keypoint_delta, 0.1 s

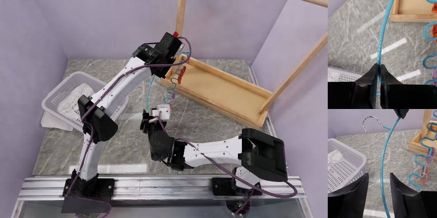R -45 620 365, -18 -1 98, 97 17 18, 35. L -17 604 560, 4 71 70, 83 37 -42, 6. Camera 850, 1 86 52, 100 -2 0

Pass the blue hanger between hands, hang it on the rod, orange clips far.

R497504500497502499506501500 L500504500495501500505505496
